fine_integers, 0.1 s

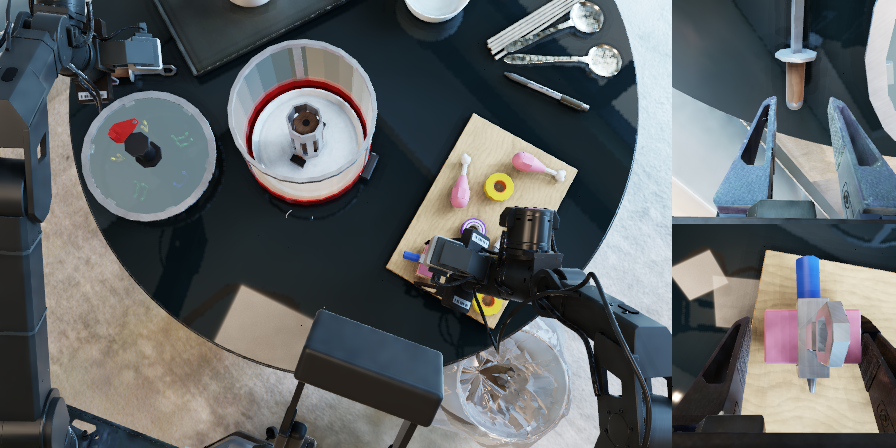R 374 -82 27, -1 68 -73, 100 2 0, 59. L 484 476 71, 26 7 -96, -88 -39 -27, 32. Camera 239 19 960, 15 6 -99, 34 -94 0
37362,-8163,2728,-17668,-17964,-6898,5871,48413,47608,7125,-24457,16047,-2720,3165

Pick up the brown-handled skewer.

37357,-8164,2727,-17668,-17963,-6895,5960,48983,47710,6649,-24558,15982,-2612,3220
